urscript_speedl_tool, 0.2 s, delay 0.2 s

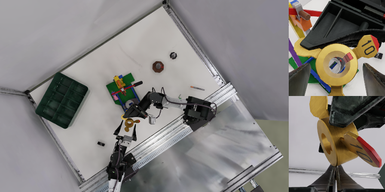R -102 1148 -24, -64 -10 -76, 31 -94 -13, 2. L -84 1156 -66, 31 8 95, 94 9 -32, 67. Camera 1425, 0 100 8, 100 0 0

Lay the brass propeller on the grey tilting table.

speedl(in_tool([0.000, 0.000, 0.000, 0.00, 0.00, 0.00]), a=5) # right
rq_move(255) # right
speedl(in_tool([0.000, 0.000, 0.000, 0.00, 0.00, 0.00]), a=5) # left
rq_move(53) # left
